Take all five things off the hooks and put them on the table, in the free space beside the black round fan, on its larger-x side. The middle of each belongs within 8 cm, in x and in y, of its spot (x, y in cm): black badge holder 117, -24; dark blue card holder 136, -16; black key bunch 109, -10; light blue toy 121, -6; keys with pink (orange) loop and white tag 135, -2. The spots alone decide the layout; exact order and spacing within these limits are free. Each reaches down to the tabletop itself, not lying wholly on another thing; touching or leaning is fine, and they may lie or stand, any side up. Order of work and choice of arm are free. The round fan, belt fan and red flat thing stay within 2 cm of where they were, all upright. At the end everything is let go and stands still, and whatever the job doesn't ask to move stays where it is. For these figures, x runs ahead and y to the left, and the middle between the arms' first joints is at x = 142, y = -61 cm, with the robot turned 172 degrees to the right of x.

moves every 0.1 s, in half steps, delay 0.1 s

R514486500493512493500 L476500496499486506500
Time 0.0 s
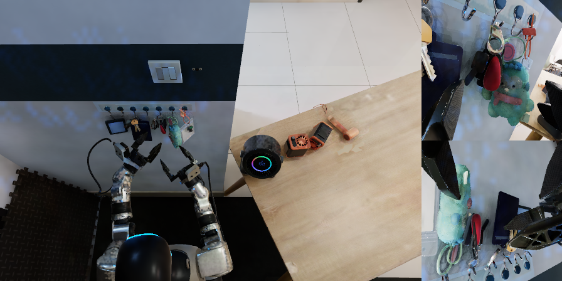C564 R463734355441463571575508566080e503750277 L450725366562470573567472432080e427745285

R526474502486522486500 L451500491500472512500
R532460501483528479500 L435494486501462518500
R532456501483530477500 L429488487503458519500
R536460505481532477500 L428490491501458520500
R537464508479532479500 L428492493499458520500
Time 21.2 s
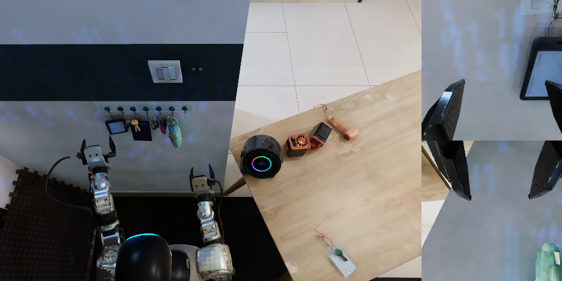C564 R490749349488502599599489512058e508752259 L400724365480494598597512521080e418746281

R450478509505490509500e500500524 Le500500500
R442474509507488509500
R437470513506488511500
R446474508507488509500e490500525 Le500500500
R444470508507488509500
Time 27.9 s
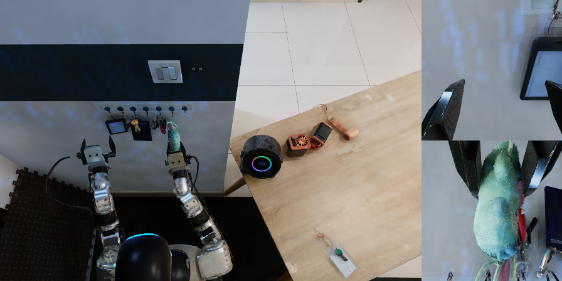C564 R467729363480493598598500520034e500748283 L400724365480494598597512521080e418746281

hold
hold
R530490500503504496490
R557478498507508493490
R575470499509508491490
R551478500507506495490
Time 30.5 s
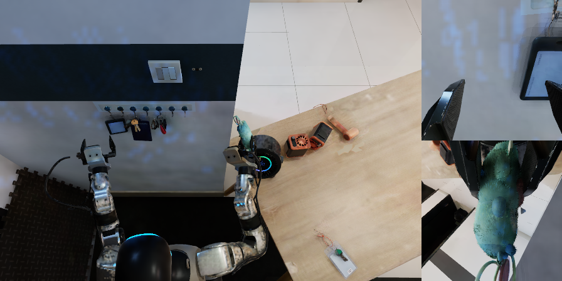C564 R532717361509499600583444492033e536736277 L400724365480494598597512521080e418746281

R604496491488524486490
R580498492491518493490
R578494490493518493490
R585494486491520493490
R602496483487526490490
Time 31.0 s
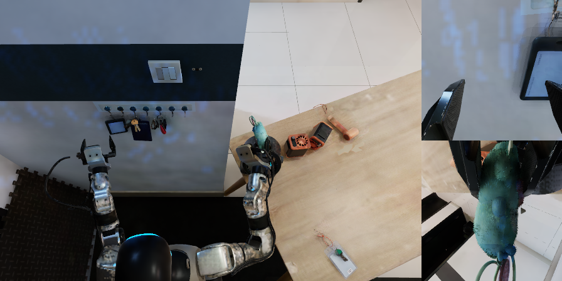C564 R548718360520507598577437489033e540732275 L400724365480494598597512521080e418746281

R577494485491520493490
R578498481491520495490
R586500477487522494490
R601500473485526492490
R576496479490520497490
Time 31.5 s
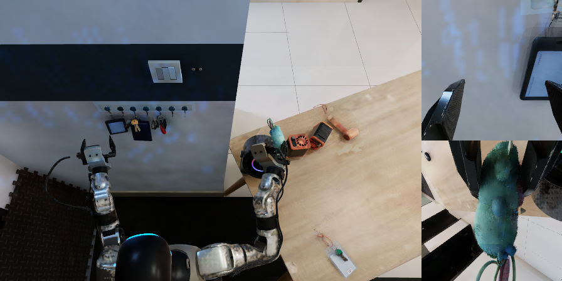C564 R563720356533516593571431487033e543728273 L400724365480494598597512521080e418746281

R575500475490520497490
R579504469486522496490
R595508462482524495490
R569500472490518499490
R568506468490518499490
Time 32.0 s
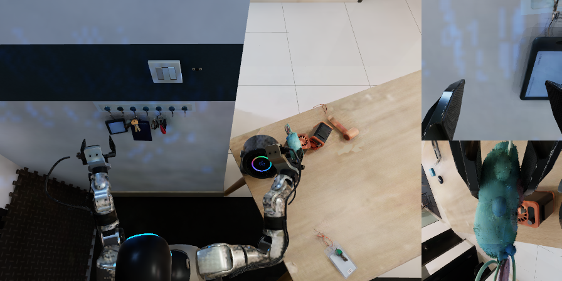C564 R576725351544527586568428488033e545724271 L400724365480494598597512521080e418746281

R570510462486520498490
R584516454482524497490
R580520451480524497490
R577526447478524499490
R571526446478522499490
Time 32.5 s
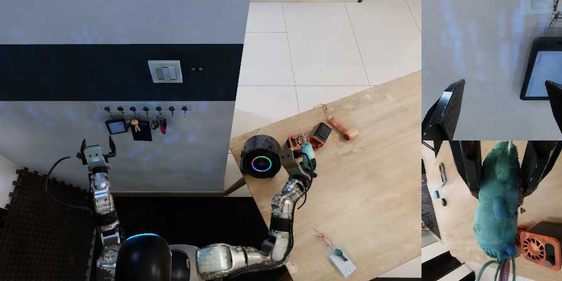C564 R588732343554539575567426491033e547721269 L400724365480494598597512521080e418746281

R565530445478520499490
R563534441478520499490
R560532440478518497490
R556532440478518497490
R550534437476516496490
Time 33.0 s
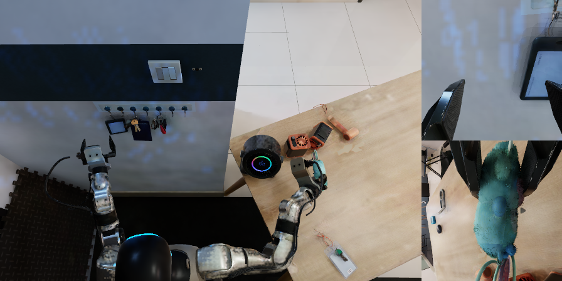C564 R599743331561553559566425498033e548720266 L400724365480494598597512521080e418746281

R548534434476516496490
R545534432474516496490
R541534429474516498490
R539536427474514498490
R532516450484510496490
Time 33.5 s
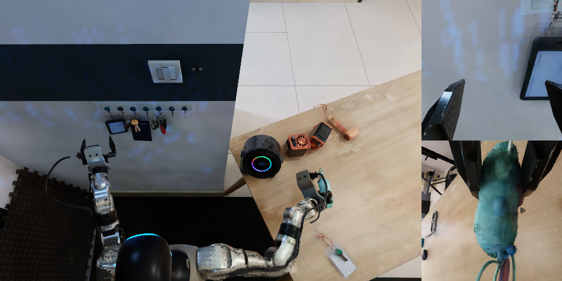C564 R605754317565564542567426509033e548719264 L400724365480494598597512521080e418746281

R530516450484510496490
R529526440480512497490
R534538424474514498490
R527522443482512497490
R521530465492508497490
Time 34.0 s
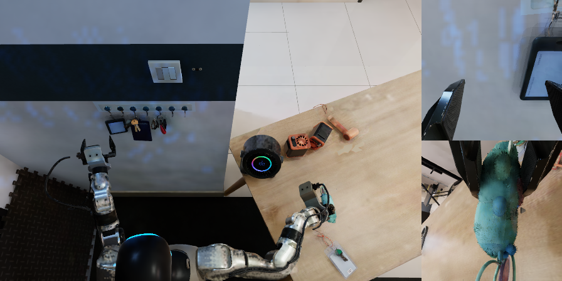C564 R608762307566569530567428517033e547720263 L400724365480494598597512521080e418746281

R517544480499506496490
R518544487501506496490
R518532487499506494490
R518516485499506494490
R519508483499506496490
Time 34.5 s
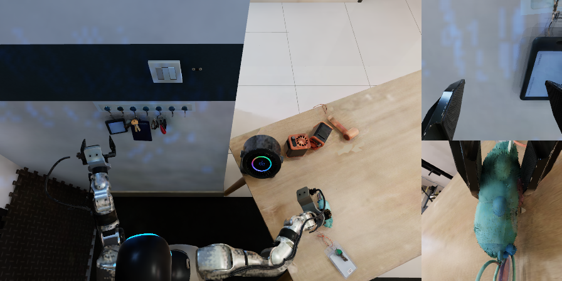C564 R608771307567568530566427517033e546725265 L400724365480494598597512521080e418746281

R513506482498506500517
R511504481498506502517
R509502479498506502514
R513492484500506498500
R512490486500506498500
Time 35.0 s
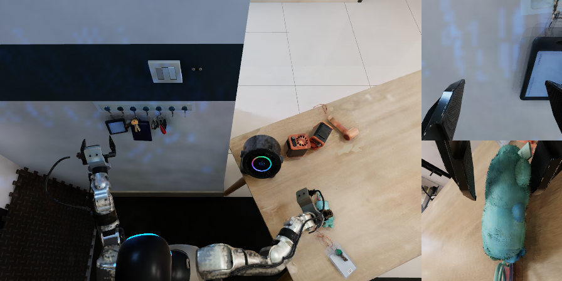C564 R608773306567569529567428518048e545725265 L400724365480494598597512521080e418746281

R514490488500506498500
R512492490
R494478487
R478464487
R451434487
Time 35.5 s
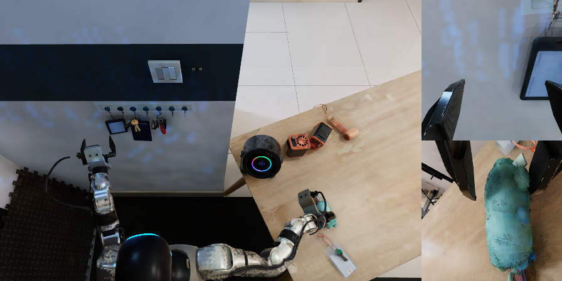C564 R608771302568569526566427518048e546724262 L400724365480494598597512521080e418746281

R439408489
R451426503508498501500
R474462510508500501500
R495488509506502501500
R500496500
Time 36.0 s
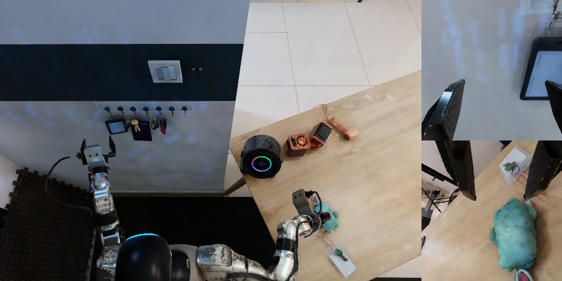C564 R600759301568568527567427517048e547718253 L400724365480494598597512521080e418746281

R502496500
R502496500
hold
hold
hold
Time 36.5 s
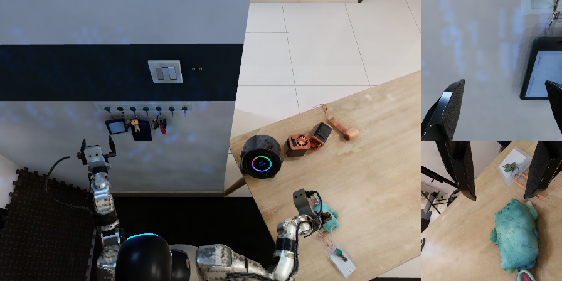C564 R600759301568568527567427516048e547718254 L400724365480494598597512521080e418746281

hold
R490470537514494500500
R481440574528488500500
R469420598538484502500
R466416602540482502500
R459418597540480504500
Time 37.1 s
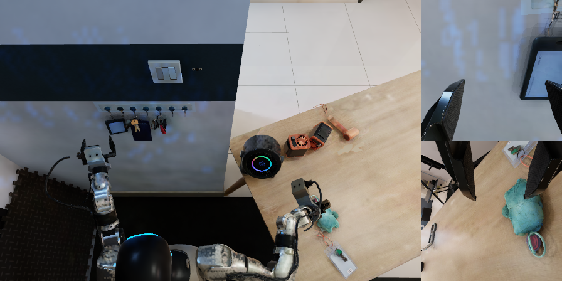C564 R597748316565561545566425507048e548718257 L400724365480494598597512521080e418746281

R454416594540478506500
R444418591540476506500
R440420588540476506500
R431428581537474508500
R428432578537472508500
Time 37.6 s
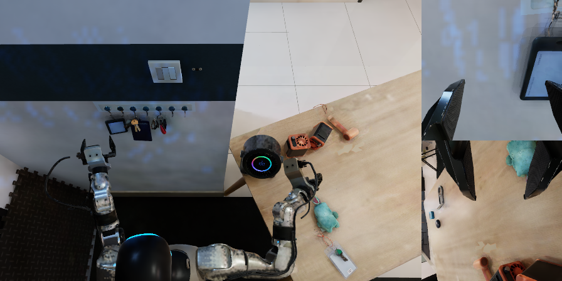C564 R586731336552547571570429496048e548719263 L400724365480494598597512521080e418746281

R427444568533474507494
R429456558531474509494
R436470547523478508500
R433474545523478509500
R426476546523476509500
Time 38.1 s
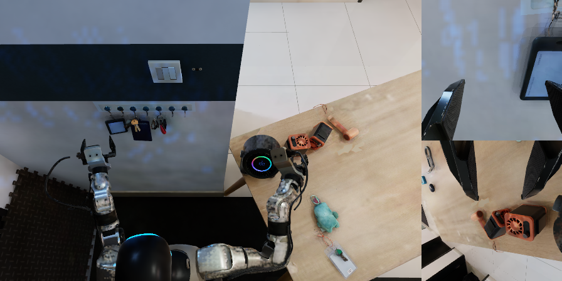C564 R572722348537533587575434493043e546722268 L400724365480494598597512521080e418746281

R429482542521478509500
R425482541519476509500
R419486542519476511500
R415490540518476513500
R413492538518476513500
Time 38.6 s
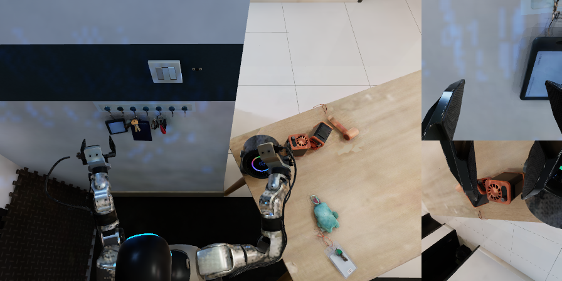C564 R558720357521522595581442496043e544727273 L400724365480494598597512521080e418746281

R410496535518476513500
R406494536518474513500
R432496524513480510500
R432494522511482510500
R422498523512480512500
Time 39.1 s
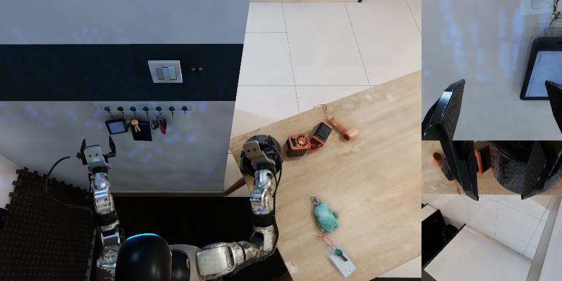C564 R544720363507513599586450501043e539732277 L400724365480494598597512521080e418746281

R403498528514476516500
R424496519512482512500
R425496517510482512500
R415498516512480514500
R400498519514476516500
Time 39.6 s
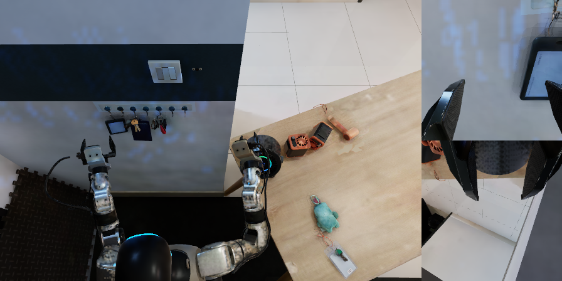C564 R529722367495507600591459508043e534736280 L400724365480494598597512521080e418746281

R423494513510482512500
R424496511510484512500
R414500509510482516500
R400500509511480518500
R424494507508484511500
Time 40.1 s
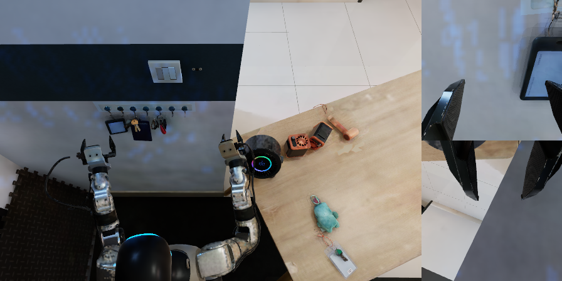C564 R513724370484500599594470515043e528740283 L400724365480494598597512521080e418746281

R420496504508484511500
R411498503508482515500
R397502501509480518500
R421494500508486511500
R420494496508486511500
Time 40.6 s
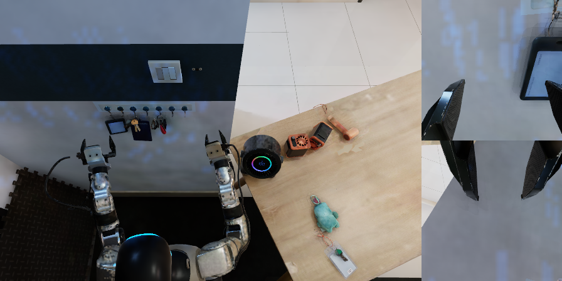C564 R499727371476495597595479522043e520744284 L400724365480494598597512521080e418746281

R410496493508484515500
R394502490507482519500
R418494492508486513500
R417494488506486511500
R409496484506484513500
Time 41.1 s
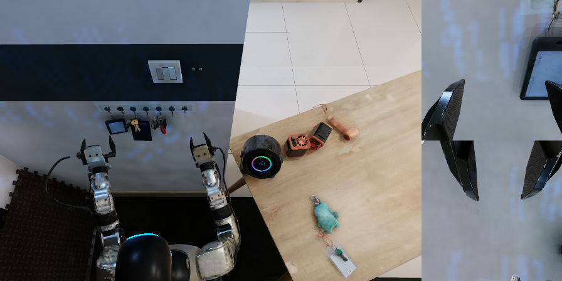C564 R486730370472491596595488527043e513746284 L400724365480494598597512521080e418746281

R398500481506482515500
R418494484506486511500
R426492483507486509500
R430490481507488509500
R430490481507488509500
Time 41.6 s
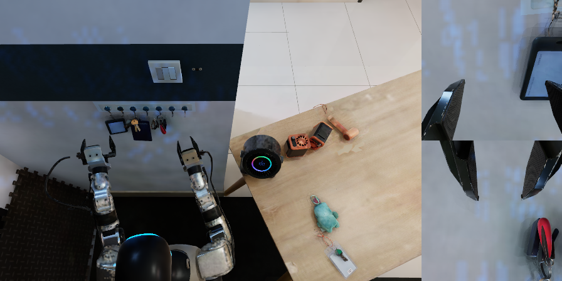C564 R473734368467489594595496532043e507748283 L400724365480494598597512521080e418746281

R438488483507488507500
R446486484505488507500
R450484484505488507500
R452482485505490507500
R454482485505490505500
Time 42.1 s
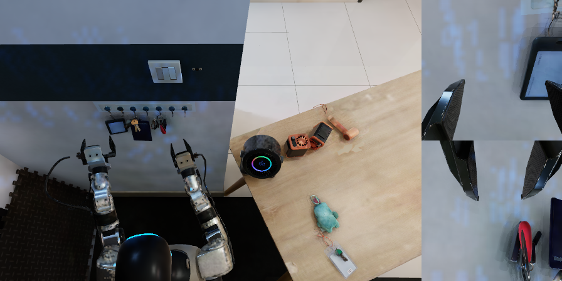C564 R468736366466488593594498534043e504748283 L400724365480494598597512521080e418746281

R454482485507490505500
R454482485507490505500
R458480486507490505500
R463478488505492505500
R467476489506492503500
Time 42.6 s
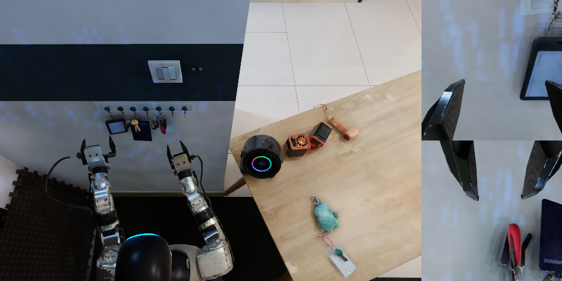C564 R465737366465488593594499535043e503748282 L400724365480494598597512521080e418746281

R469476489506492503500
R469476489506490503500
R469476489506490503500
R475480490506492503500
R485488494
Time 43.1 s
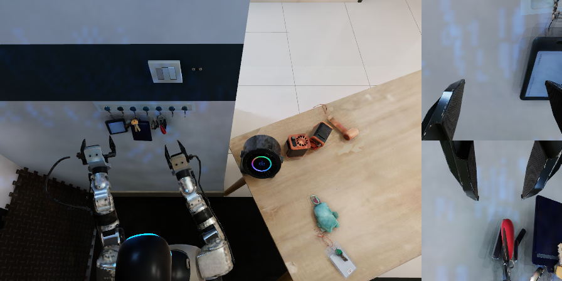C564 R463735365463486592593499537043e502748283 L400724365480494598597512521080e418746281

R492492497
R496494499
hold
hold
hold
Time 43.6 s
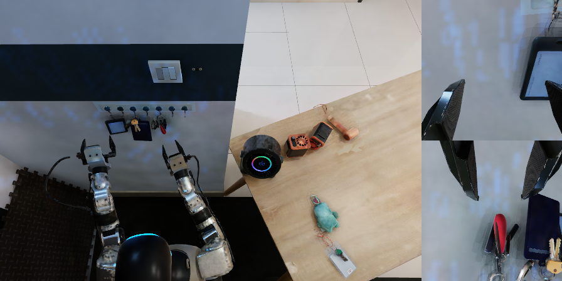C564 R462734364462484591592499538043e501747284 L400724365480494598597512521080e418746281

hold
R488492527
R474482551
R483492546
R492506539494502499500
R492506539
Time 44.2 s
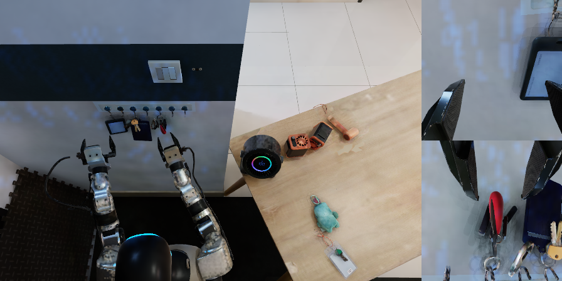C564 R458731371462484591592499538043e498744290 L400724365480494598597512521080e418746281

R490500539
R494504529
R500506516498502500460
R501504508498502500460
R502502502500502500471
